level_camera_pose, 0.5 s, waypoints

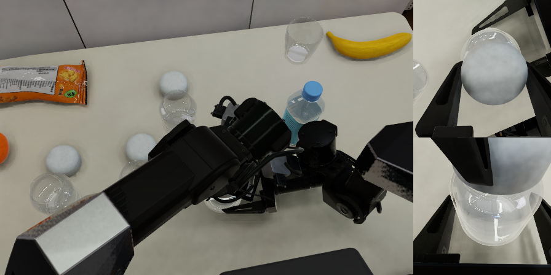R 37 628 213, -96 24 -12, -12 -1 99, 76. L 30 563 212, 12 94 32, 94 1 -35, 61. Camera 664, 0 89 45, 100 0 0
R509657303404524488488499599076 L508641303512594532594501465061

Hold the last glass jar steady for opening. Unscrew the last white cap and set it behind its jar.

R509657303404524488488499599059 L508632303512594532593500464044
